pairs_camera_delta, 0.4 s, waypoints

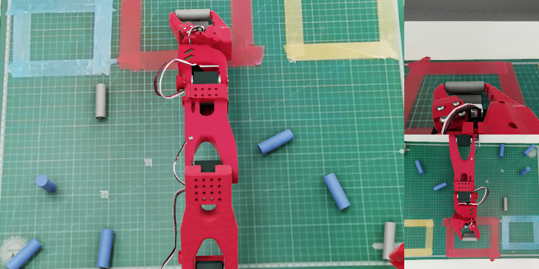R -5 -169 907, -1 -68 74, 100 -2 0, 48. Camera 871, -1 -26 -96

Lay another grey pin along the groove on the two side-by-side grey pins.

position x=+1 y=+3 z=+7 rotation rx=+1.0 ry=-0.1 rz=+0.1 grip=-6
